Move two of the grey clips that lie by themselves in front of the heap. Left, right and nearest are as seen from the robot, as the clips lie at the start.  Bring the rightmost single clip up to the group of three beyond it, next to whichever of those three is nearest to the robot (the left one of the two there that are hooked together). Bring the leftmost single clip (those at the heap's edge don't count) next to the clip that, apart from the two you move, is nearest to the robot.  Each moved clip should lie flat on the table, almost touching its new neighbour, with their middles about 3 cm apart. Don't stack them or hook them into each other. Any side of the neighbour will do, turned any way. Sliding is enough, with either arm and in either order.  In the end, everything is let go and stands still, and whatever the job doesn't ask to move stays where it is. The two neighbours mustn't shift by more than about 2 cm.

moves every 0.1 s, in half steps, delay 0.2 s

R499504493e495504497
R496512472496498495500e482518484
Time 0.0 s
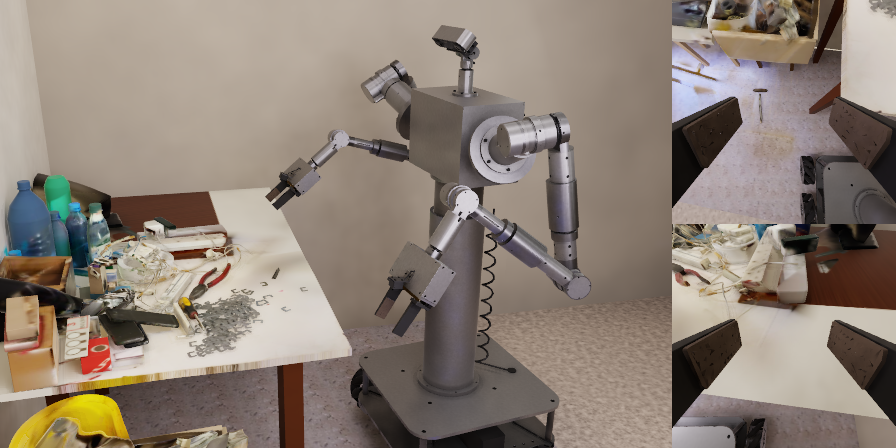C520 R448680796426562474466500594078e587656843 L527678584448583479464501593078e636671620

R492520442494496489500e461536470
R491526415494496487500e441548455
R490528391496494485500e428554442
R492522371496492482500e414556430
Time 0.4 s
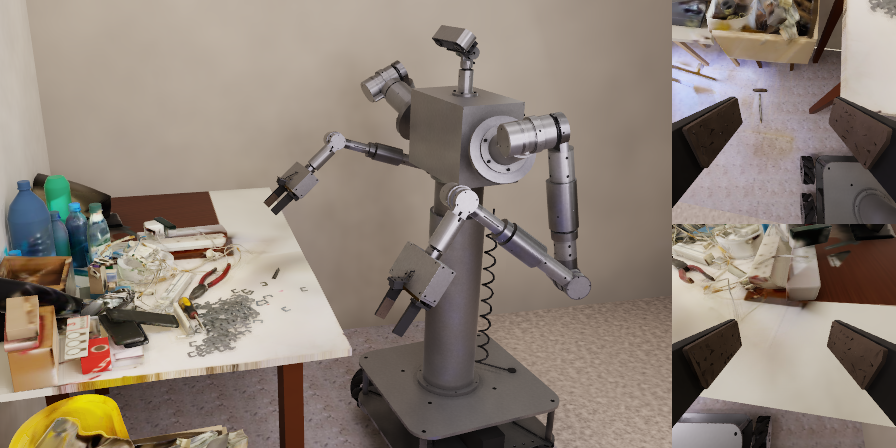C520 R447684788430566472465503594078e581661839 L527678584448583479464501593078e636671620

R496510360499492483500e407550418
R502496351500492484500e402540409
R507480351503492488500e402530402
R513464359508494491500e405518399
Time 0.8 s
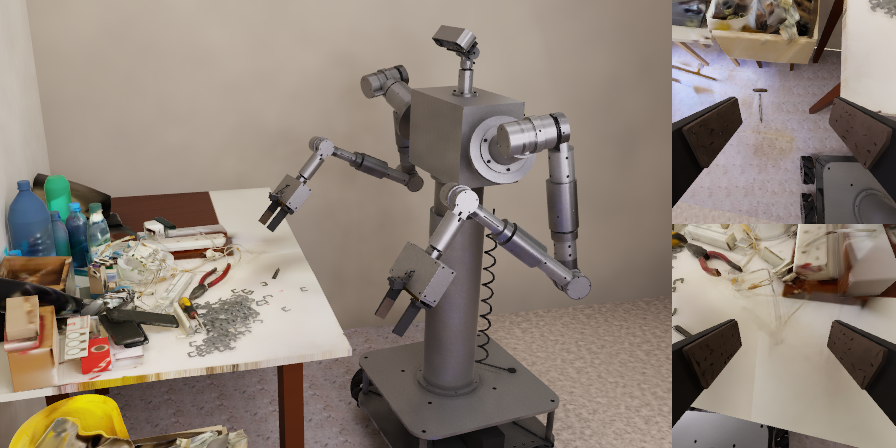C520 R445689762441574469462509592078e562672825 L527678584448583479464501593078e636671620

R518452371511496494500e409506398
R520442387509498498500e421496404
R522438406508498501500e436488416
R522444429508500501500e450486430
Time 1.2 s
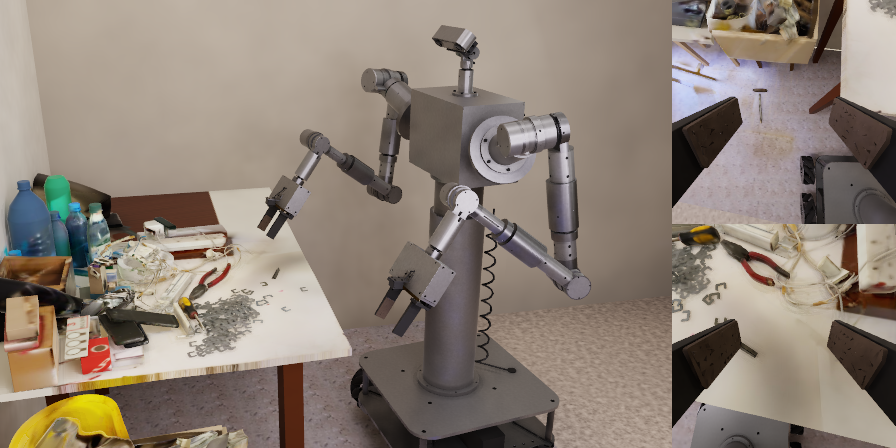C520 R448682735447580473461505592078e543675805 L527678584448583479464501593078e636671620

R519454447505500503500e465486446
R512470467e484492470
R507488487e494496487
R506498495
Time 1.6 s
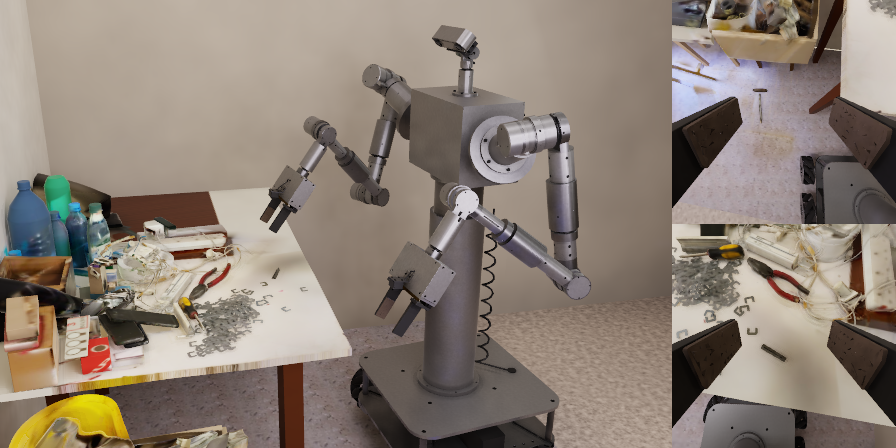C520 R452672722445580478462500592078e533673792 L527678584448583479464501593078e636671620

R505498496
R503498495
R503500495
R505500496
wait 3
R498504497502502499500e495498494
R491518492505502493500e487496487
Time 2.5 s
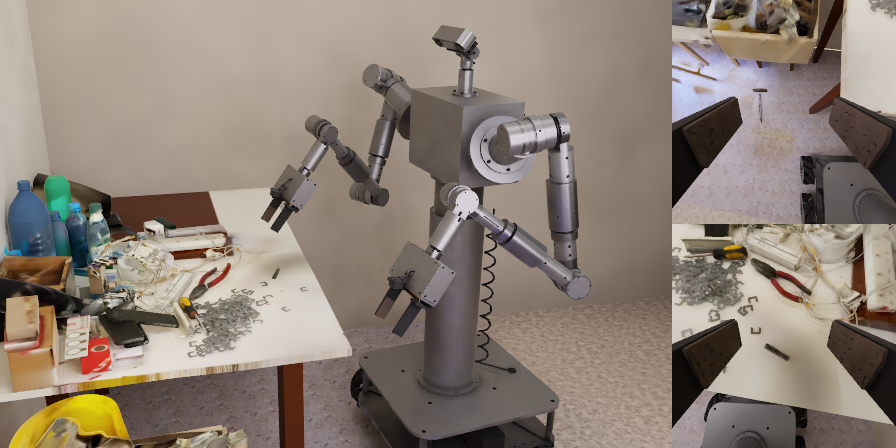C520 R453671720445580478462500592078e532673791 L527678584448583479464501593078e636671620

R484534482506500488500e477492480
R477548475508500484500e467488475
R476558470511500478500e458482467
R478564466513500474500e453478460
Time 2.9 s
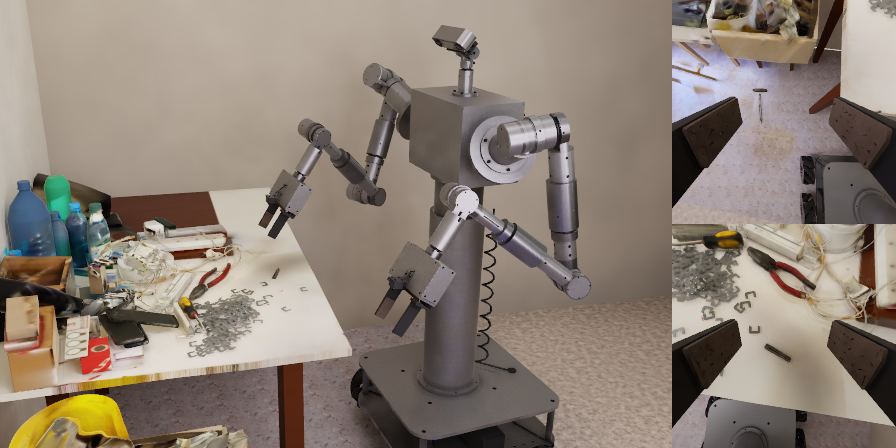C520 R450677718450585481462499593078e529671787 L527678584448583479464501593078e636671620

R484564464512500473500e451472457
R491560463512500470500e451468457
R499554463512500470500e451464455
R504546463510500471500e455462456
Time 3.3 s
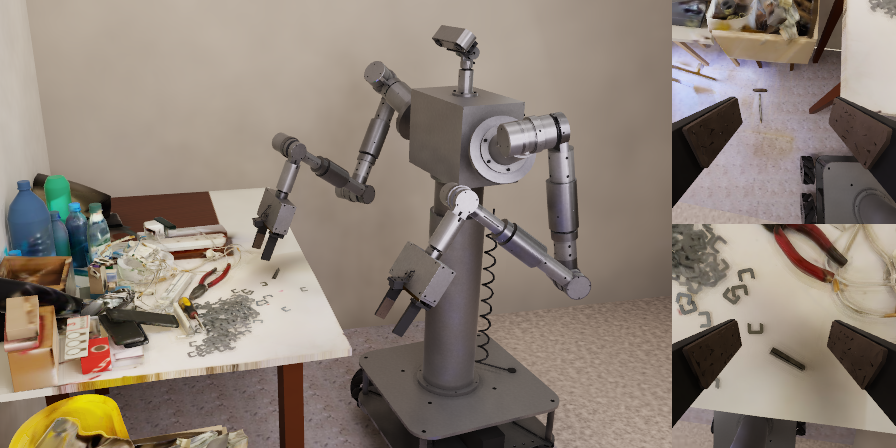C520 R446691711468594489462498592078e520666779 L527678584448583479464501593078e636671620

R511536466509498473500e460462460
R516526469509498475500e466464463
R519518475507498479500e472468468
R516510482505498483500e481476477
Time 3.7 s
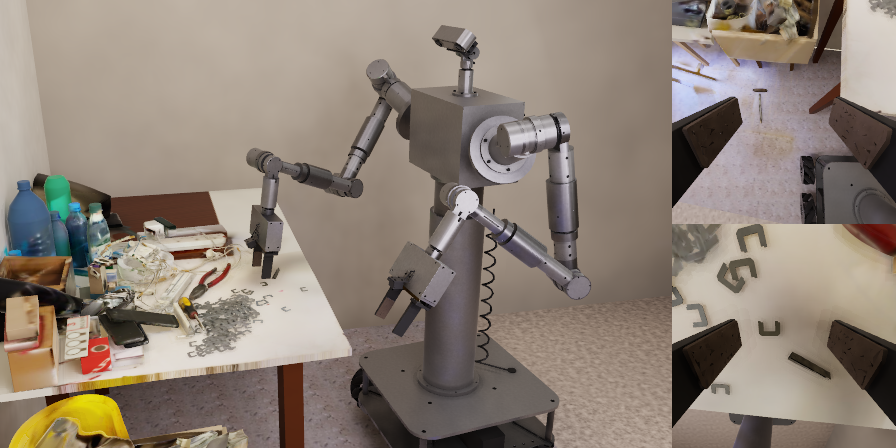C520 R448701704489599497461499592078e511659771 L527678584448583479464501593078e636671620

R510506490503498490500e489484486
R503502495e496494495
hold
hold
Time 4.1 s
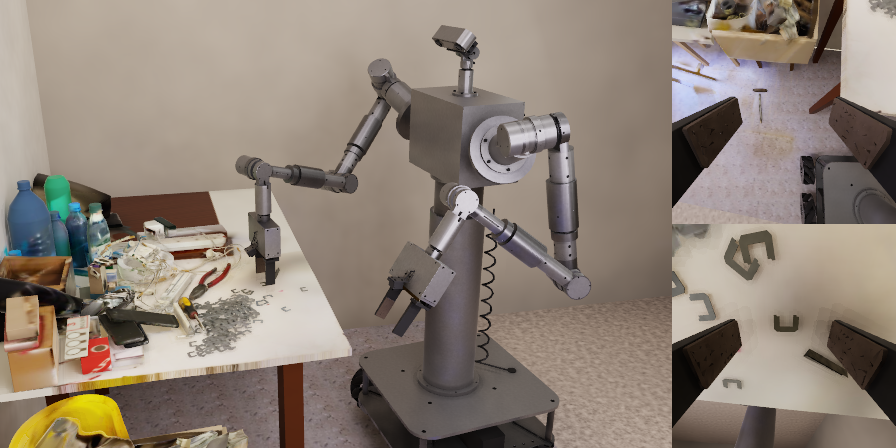C520 R451703700499600500460500592078e507654766 L527678584448583479464501593078e636671620

hold
hold
R498502501500500500463
R498506501500500500463
R498510501500500500482
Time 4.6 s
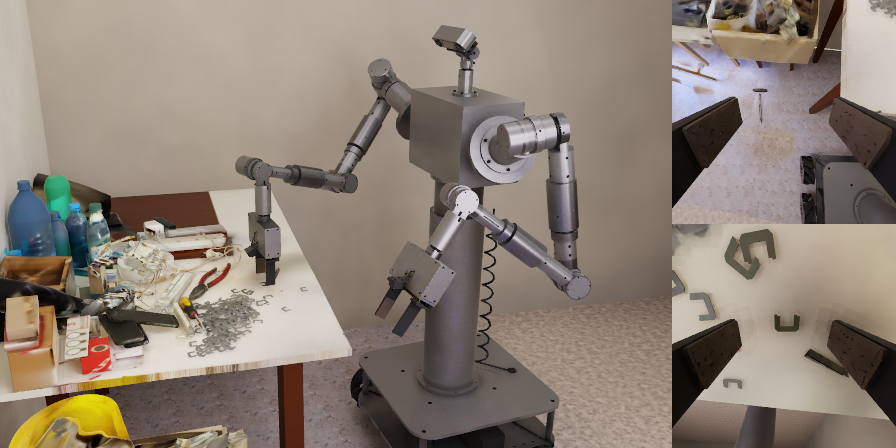C520 R451703700500600500460500592069e507654766 L527678584448583479464501593078e636671620

R498510501
R498508501
R498508501
R498508501e490502510
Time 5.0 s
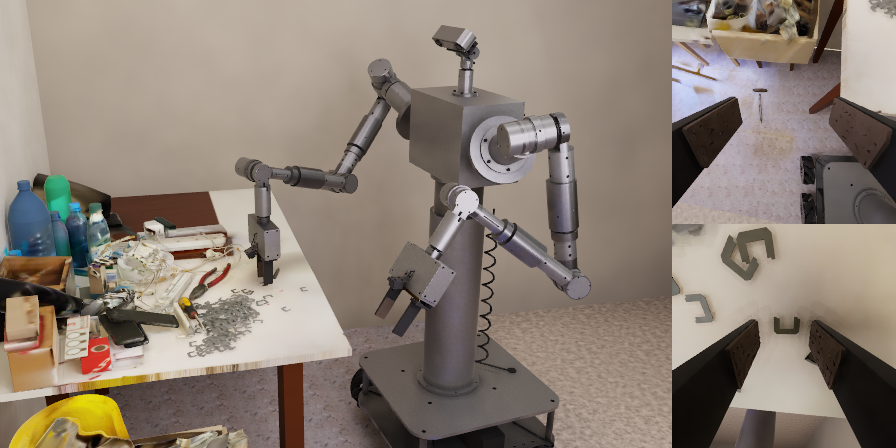C520 R450704700499600500460500592043e507654766 L527678584448583479464501593078e636671620

R498508501e489504512
R498508501
R500508500
R500508500
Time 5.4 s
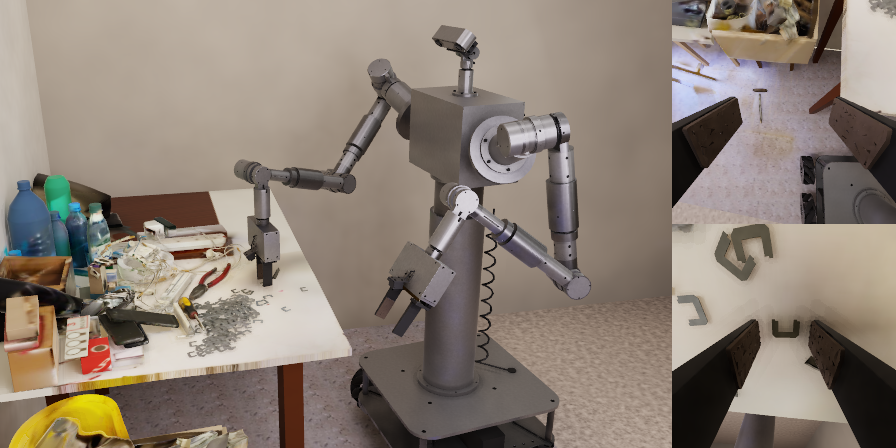C520 R450706700500600500460500592043e506655768 L527678584448583479464501593078e636671620

R500508500
R500508500
R500506500
R500502500500500500476
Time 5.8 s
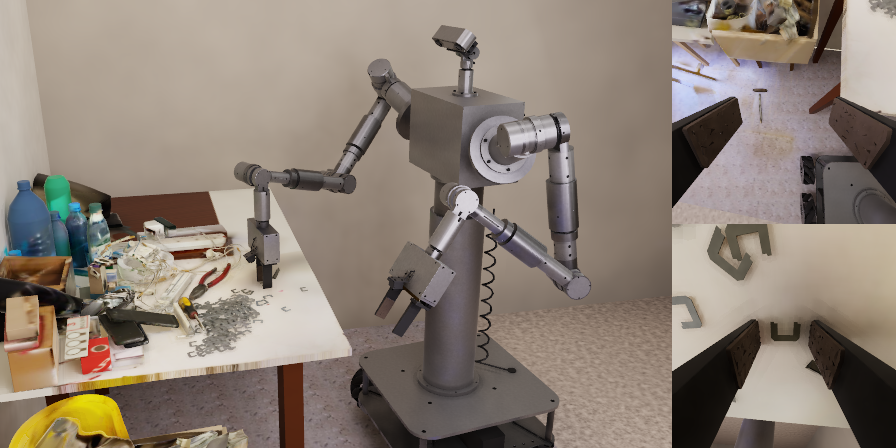C520 R450707700500600500460500592043e506655768 L527678584448583479464501593078e636671620

R498502501500500500476
R498500501500500500491
R500500500500500500495
R501502502500500500495
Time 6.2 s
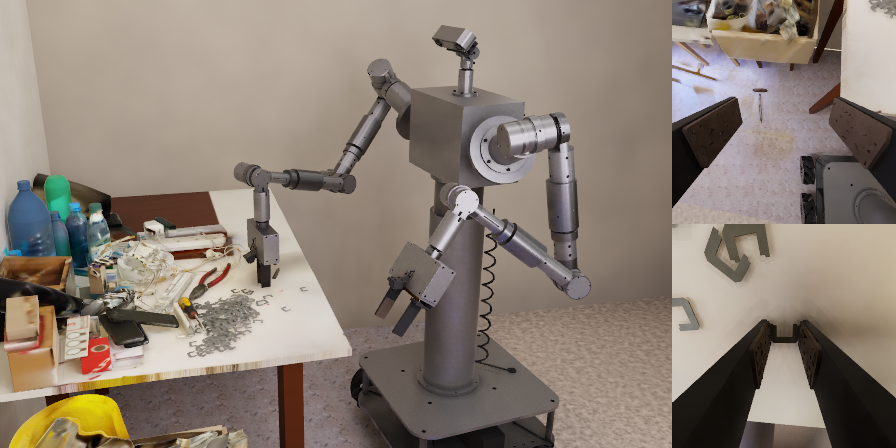C520 R450708701499600500460500592024e506655768 L527678584448583479464501593078e636671620

R500500500500500500495
R500500500500500500505
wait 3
R500494500
R500490500
R496494495500496500500
R497498490500492500500
R496498488500492500500
R496498488500494500500
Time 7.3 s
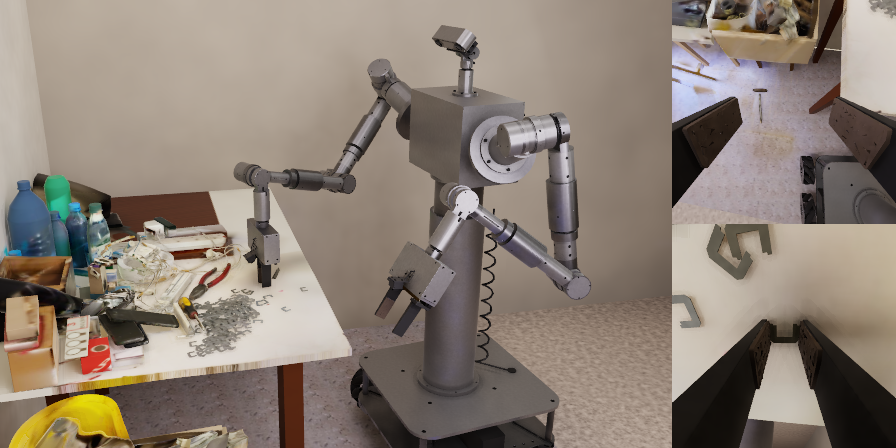C520 R450707700500600500459500591024e505655768 L527678584448583479464501593078e636671620

R497498490500494500500
R498500491500494500500
R498500494498496501500
R497498492498494501500
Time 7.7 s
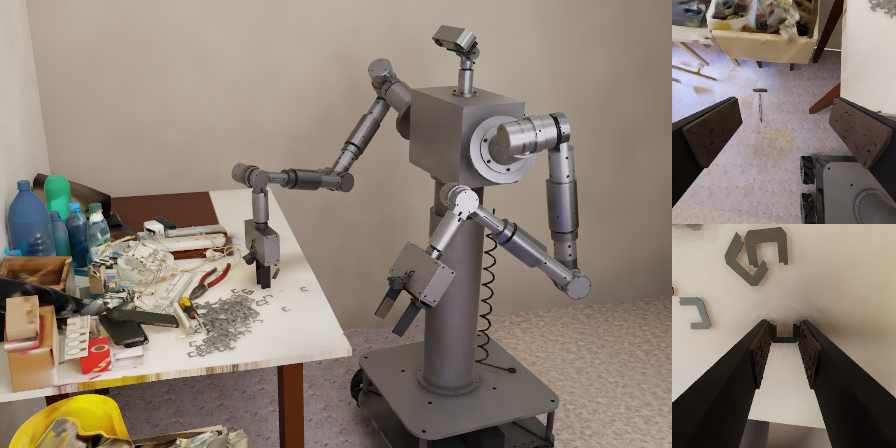C520 R449707698500600500454500589024e504653767 L527678584448583479464501593078e636671620

R497500492500494500500
R497500492500496500500
R498498491500494500500
R498498491500494500500
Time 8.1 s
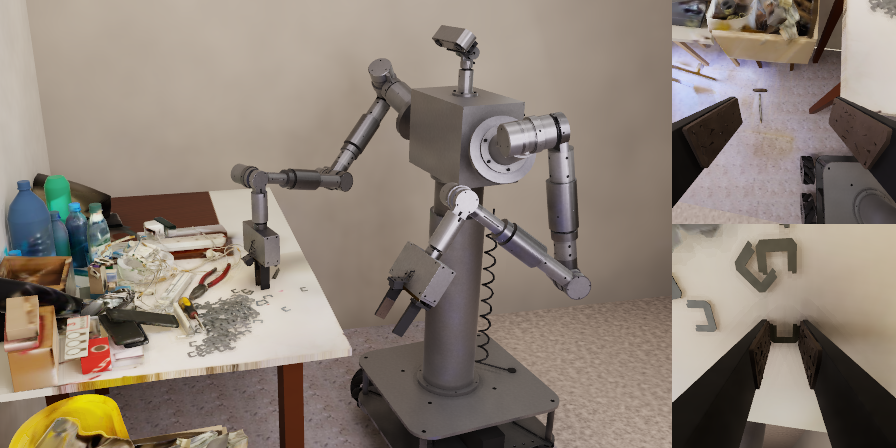C520 R449708697500600500451500587024e503652766 L527678584448583479464501593078e636671620

R497498492500494500500
R497498492500494500500
R497500490500494500500
R498500494
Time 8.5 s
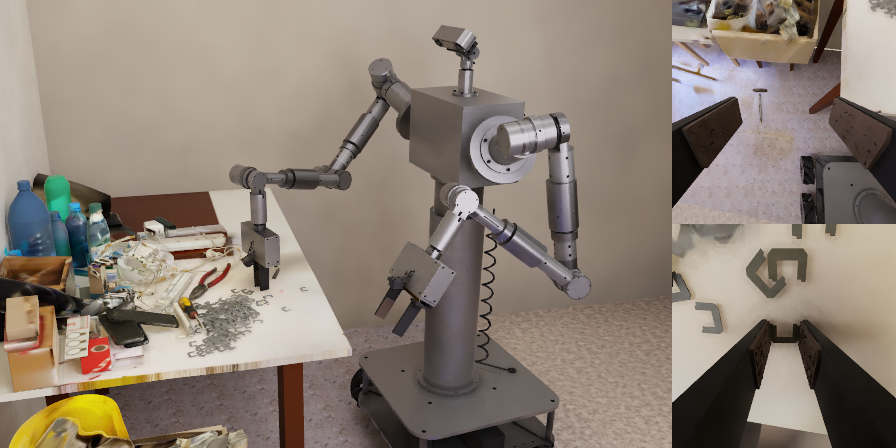C520 R448707695500600500447500585024e502651765 L527678584448583479464501593078e636671620

hold
hold
hold
hold
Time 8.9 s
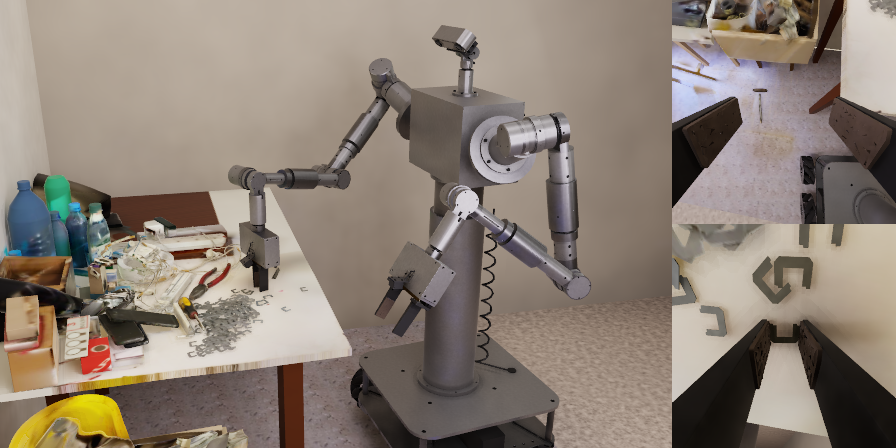C520 R448708694500600500445500584024e501650764 L527678584448583479464501593078e636671620

R495498494
R491498489
R491500489
R494500492
R498500497501500502514
R499498498500500500511
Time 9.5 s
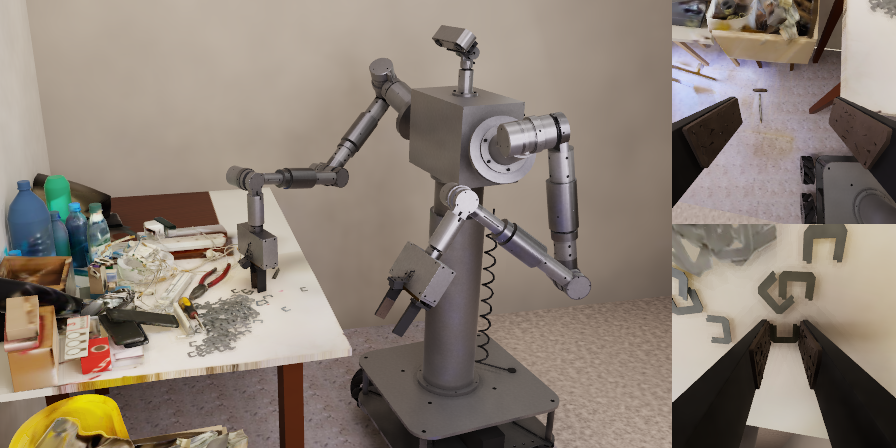C520 R447708692500600501445500583024e500648763 L527678584448583479464501593078e636671620

hold
hold
hold
hold
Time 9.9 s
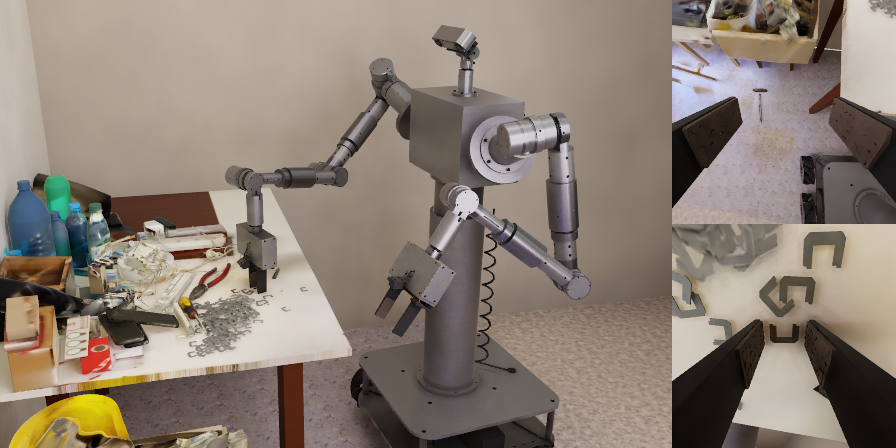C520 R446707692500600501445500583036e499648763 L527678584448583479464501593078e636671620

R500492500
R500482500
R500476500500500500525
R500474500500500500525
R500472500500500500508
R500472500
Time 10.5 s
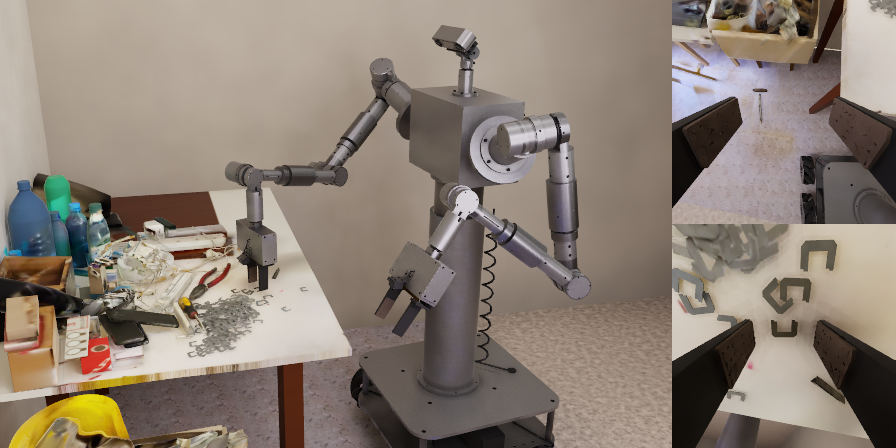C520 R446704692500600501445499583057e499647763 L527678584448583479464501593078e636671620

R499480498
R499492498
hold
hold
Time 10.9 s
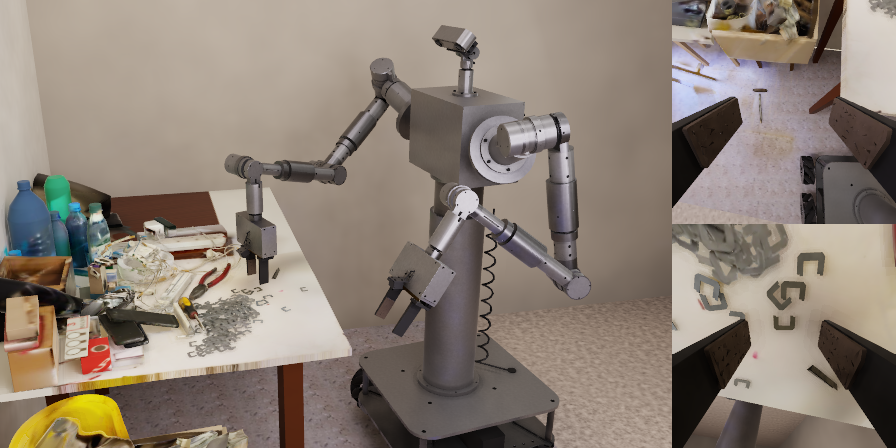C520 R446699692500600501444499583061e498646762 L527678584448583479464501593078e636671620

hold
R497498505498502501500e504506505
R488496514495504504500e506514513
R480494526495504507500e504524525
R472492542493508508500e507532535
R466488557490510510500e513542546
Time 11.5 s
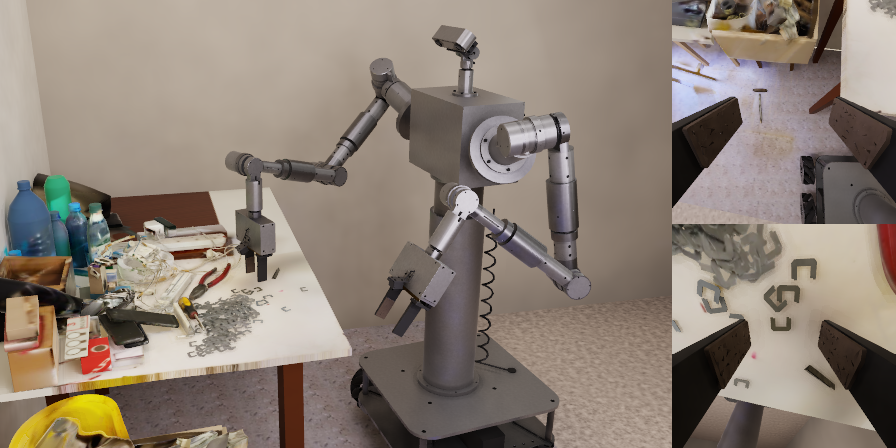C520 R444698694498600498446500584061e499648764 L527678584448583479464501593078e636671620

R466484570488510514500e521548555
R471484582490512516500e526550561
R478480589491512517500e528548564
R484472592491510517500e531544565
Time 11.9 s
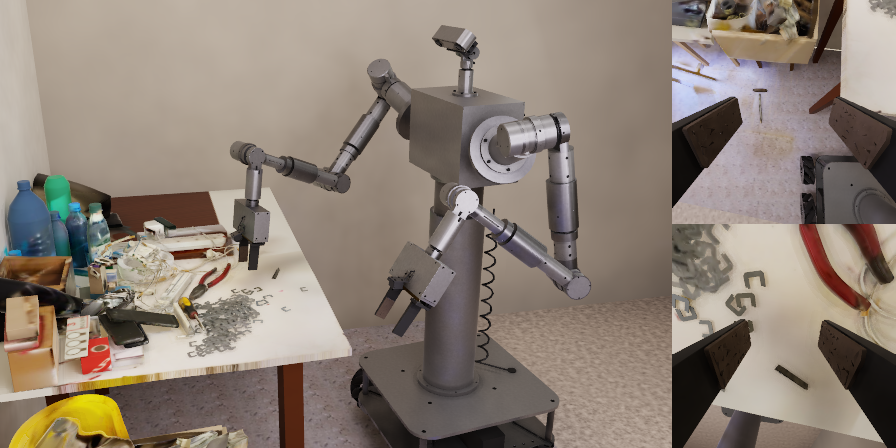C520 R437694706488599491452502588061e502657774 L527678584448583479464501593078e636671620

R493474595494510518500e534540565
R500474590495510517500e534536559
R506474582497508515500e535530554
R509476567497506512500e529522546
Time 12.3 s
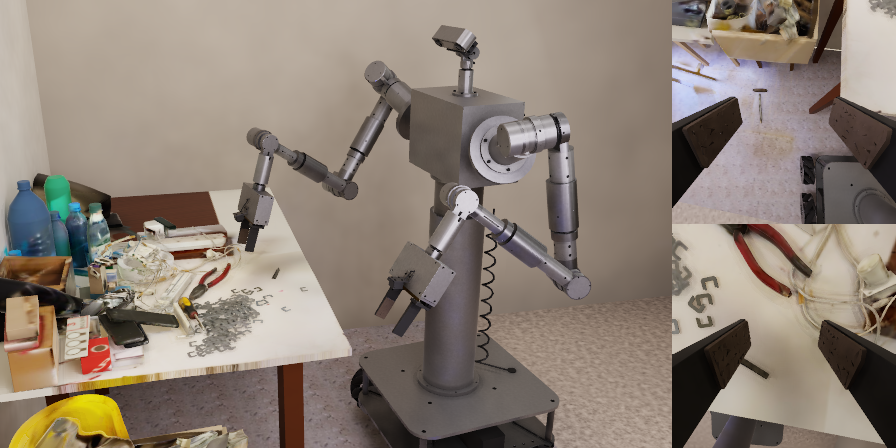C520 R435688726474596487459502591061e509666787 L527678584448583479464501593078e636671620

R509482549497504510500e523516535
R505490529e513508520
R502498512e505504506
hold
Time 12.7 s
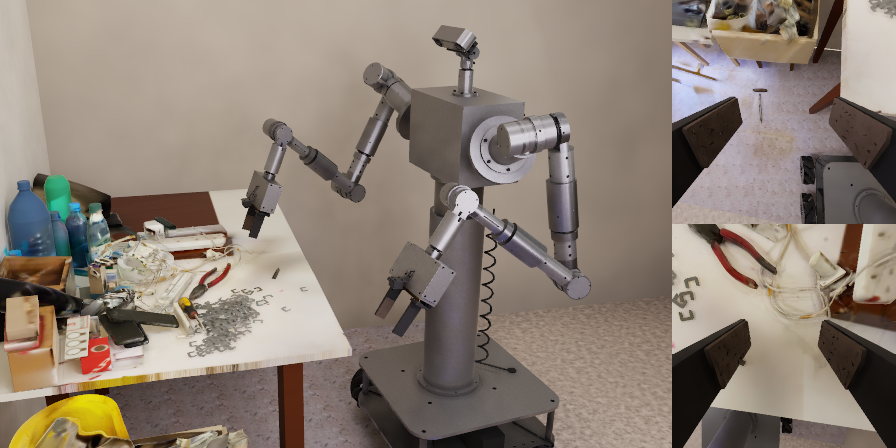C520 R436683738466593486462500593061e514670796 L527678584448583479464501593078e636671620

hold
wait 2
L490504510503500500500e490504500
L460516540507500499500e464510500
L423528579513500497500e429518498
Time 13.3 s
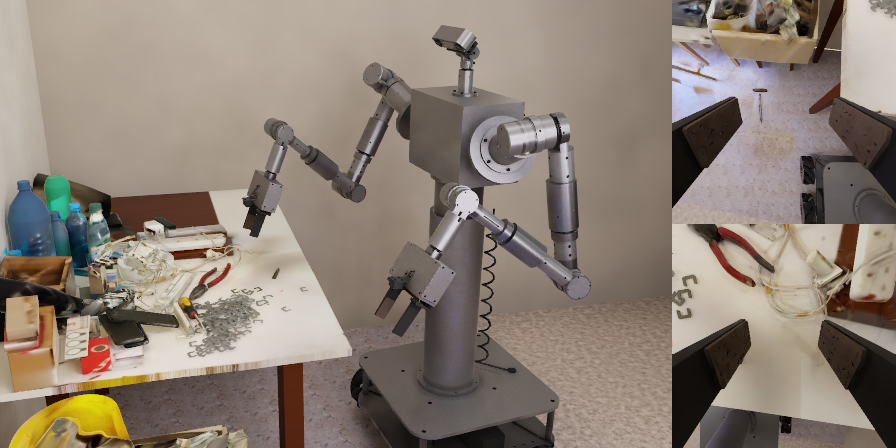C520 R437683739466593486462500593061e515671797 L526678584448583479464501593078e634671620

L395530619518502496500e399522501
L376522649515504496500e375518507
L372510670509504495500e360510514
L376490678e352498520
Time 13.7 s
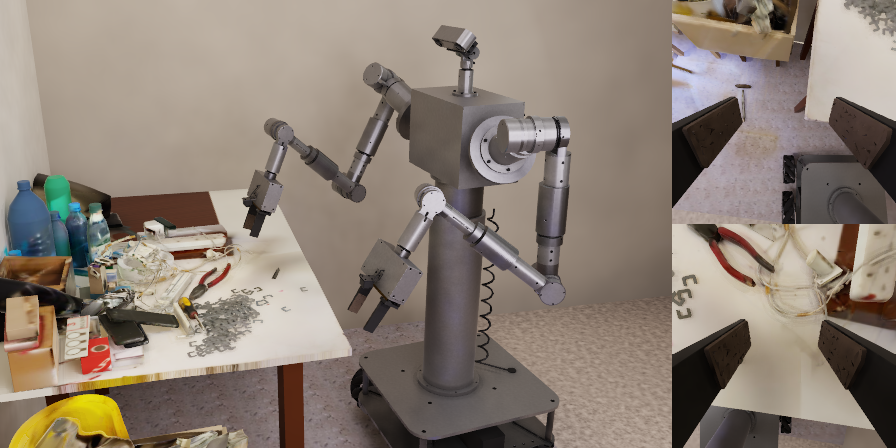C520 R437683739466593486462500593061e515671797 L509685604450586488464492593078e619674620

L389476675496502501500e355486526
L407464663488502504500e361474531
L424454639485500510500e377468531
L441454613485498510500e400466531
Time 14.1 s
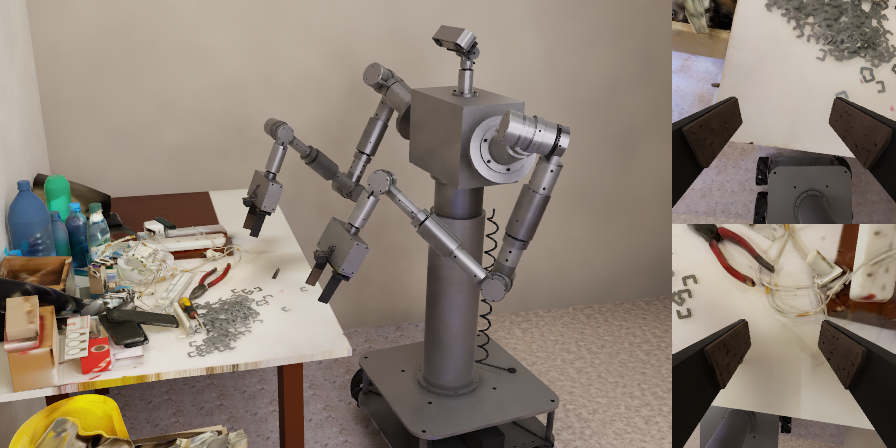C520 R437683739466593486462500593061e515671797 L485683641452587488464492593078e589673624

L461462582487498510500e426470526
L479476547491498507500e458482515
L492488516e483492508
L497496502
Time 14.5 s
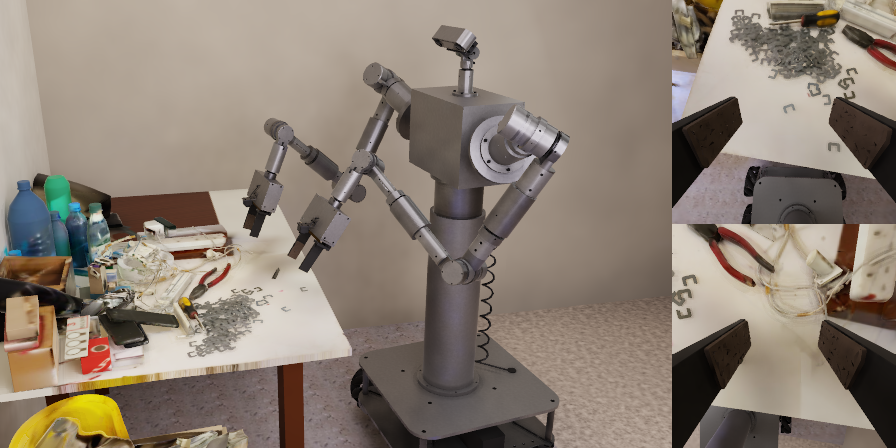C520 R437683739466593486462500593061e515671797 L475676663447582479463499593078e570668630

hold
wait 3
L496510498502498496500e496498498
L485534491506494488500e483492498
L472558484510486477500e466484496
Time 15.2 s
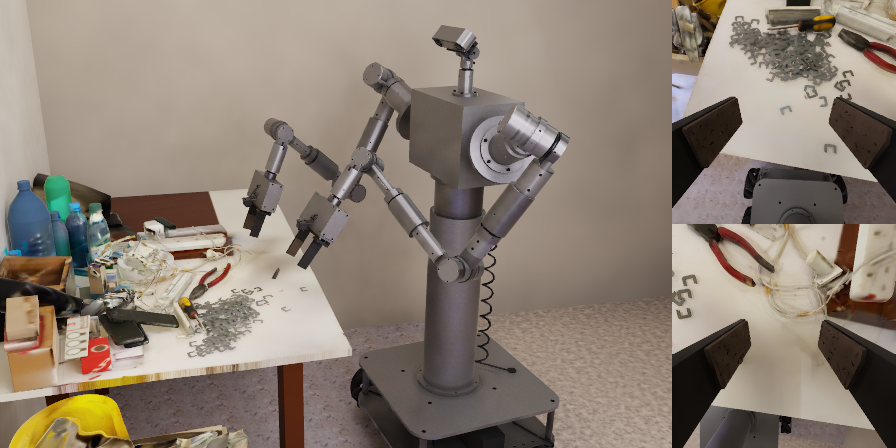C520 R437683739466593486462500593061e515671797 L474675664446582478462500592078e568666631

L467576478515480468500e451474496
L468582479520476464500e445470495
L476578486525474460500e443464496
L488566497527474460500e445464498
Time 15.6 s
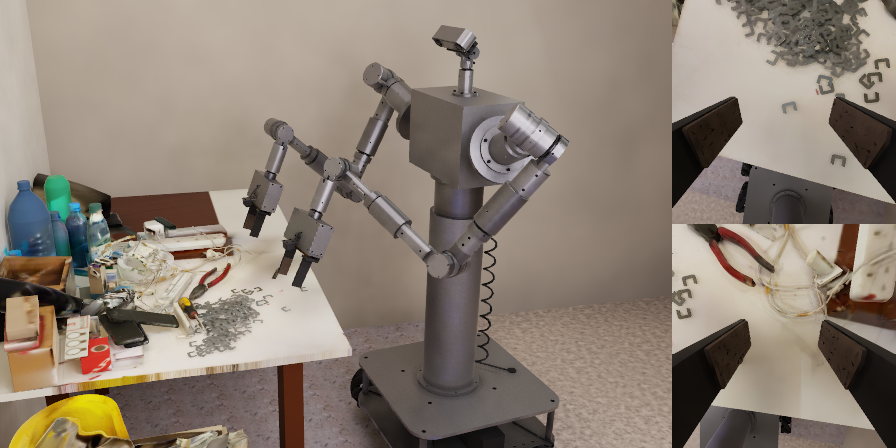C520 R437683739466593486462500593061e515671797 L469689660466592481451500587078e560663631

L493544508527476466500e452464500
L498530514522480473500e463472501
L500514513513488484500e477482500
L499502506506496495500e492494499
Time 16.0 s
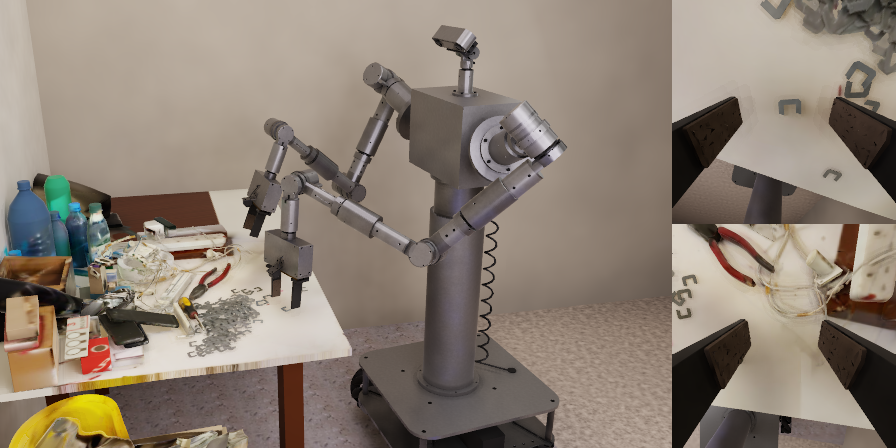C520 R437683739466593486462500593061e515671797 L467702660496600496436500576078e550656630

hold
hold
hold
hold
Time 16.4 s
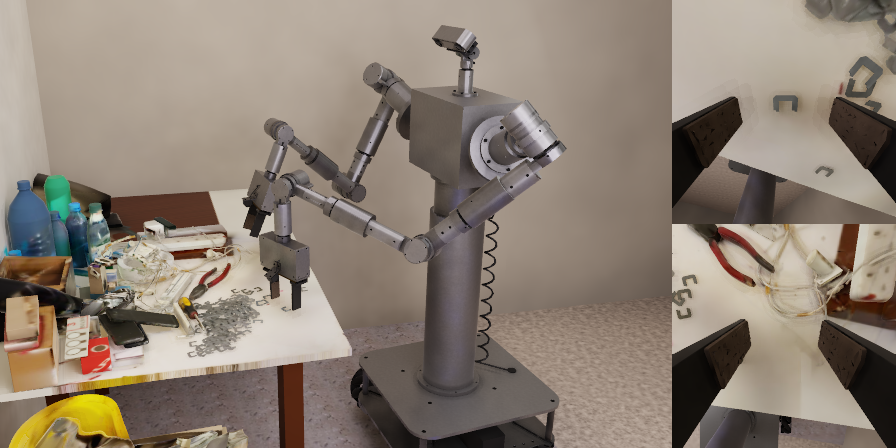C520 R437683739466593486462500593061e515671797 L467703662501600501433500574078e547654630

L500504500500500500462
L499508498500500500462
L499510498500500500481
L500508500
L500508500
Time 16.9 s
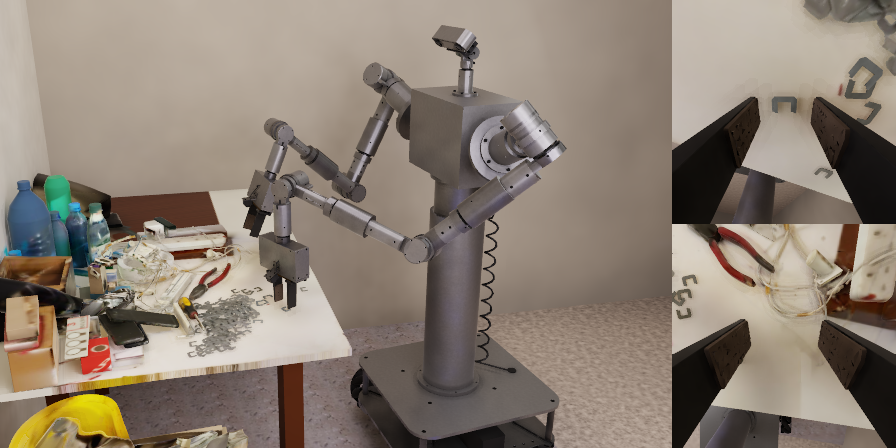C520 R437683739466593486462500593061e515671797 L467704662500600501433500574044e547654630

L500508500e498498484
L500506500e496496482
L500506497
L502506499
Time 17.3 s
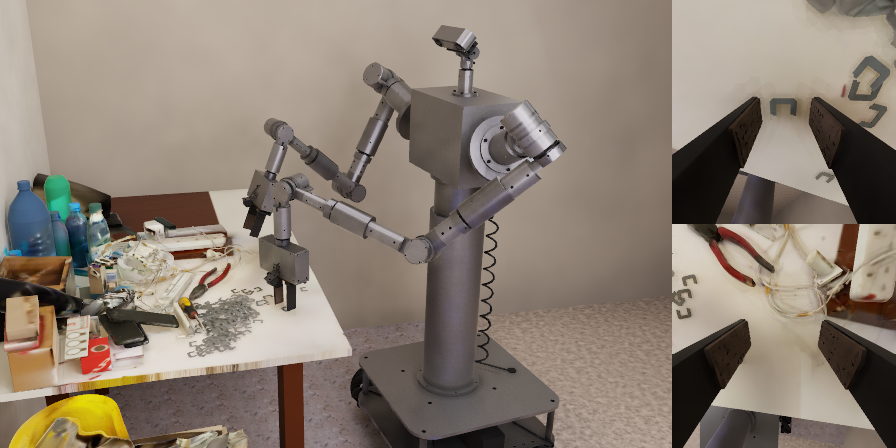C520 R437683739466593486462500593061e515671797 L467706662501600501433500574041e547654629

L500506500
L500506500
L500506500
L500506500
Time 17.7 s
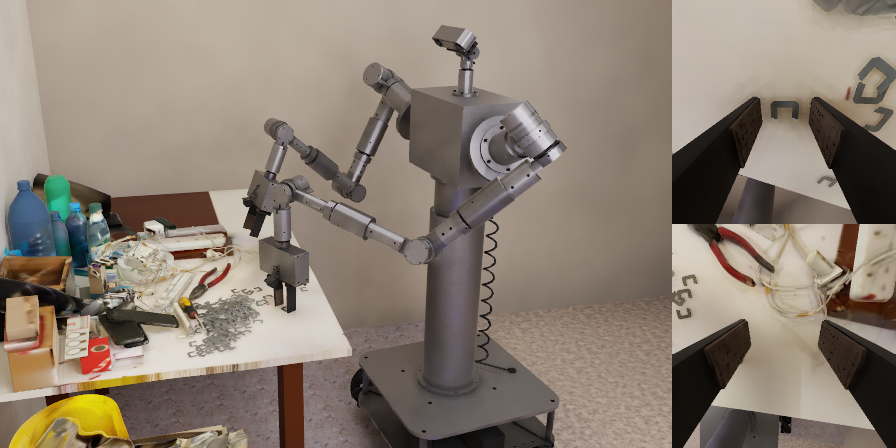C520 R437683739466593486462500593061e515671797 L467707662501600501433500574041e547654628

L500504500e497496487
L500504500e496496485
L500506497
L500506500
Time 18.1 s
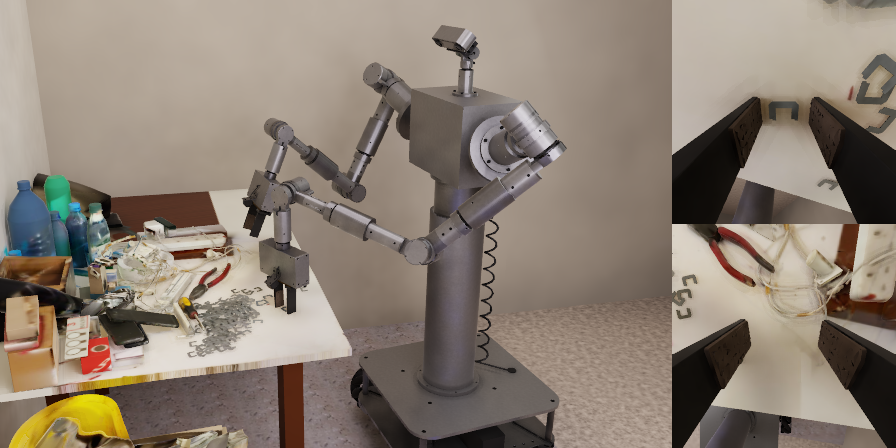C520 R437683739466593486462500593061e515671797 L467708662501600501433500574041e547654627

L500502500500500500477
L500500500500500500477
L500502500500500500492
L501502502500500500494
